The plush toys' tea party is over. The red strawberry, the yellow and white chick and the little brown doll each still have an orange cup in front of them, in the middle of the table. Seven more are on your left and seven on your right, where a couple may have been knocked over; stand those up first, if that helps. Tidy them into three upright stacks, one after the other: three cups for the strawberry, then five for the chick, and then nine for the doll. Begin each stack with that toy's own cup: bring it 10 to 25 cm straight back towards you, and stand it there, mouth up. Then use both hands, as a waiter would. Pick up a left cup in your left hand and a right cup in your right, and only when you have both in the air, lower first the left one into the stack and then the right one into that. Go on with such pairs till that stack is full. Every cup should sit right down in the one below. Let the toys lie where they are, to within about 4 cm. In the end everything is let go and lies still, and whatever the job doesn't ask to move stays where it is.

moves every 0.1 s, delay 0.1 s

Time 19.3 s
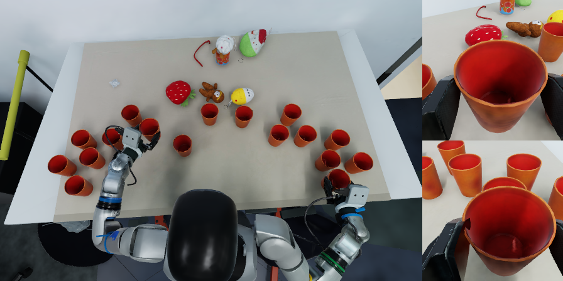C568 R596692293504535594600501495066e562677219 L449687335545528585588501453065e422681252

R434478531501472501490 L560485476498535498490
R432484532500473501490 L555497477498531499490
R432490534500474501490 L539504483499522499490
R433494533499475501490 L526504490500515499490
R433497532499476502490 L511503496500507500490
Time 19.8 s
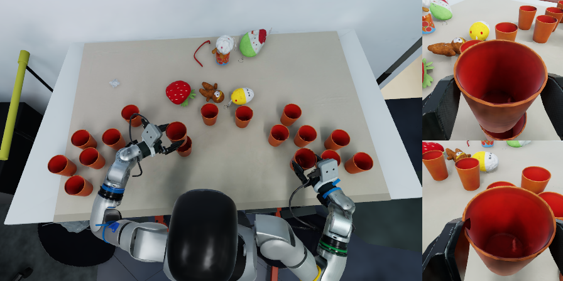C568 R566682307464534587593500538066e568675226 L472681326579527555557498418065e422677260

R433499531498477502490 L504500500
R432499528498479502490
R431499525497480501490 L499497502
R429498520497482501490 L499496502
R428498516496483501490 L499496502
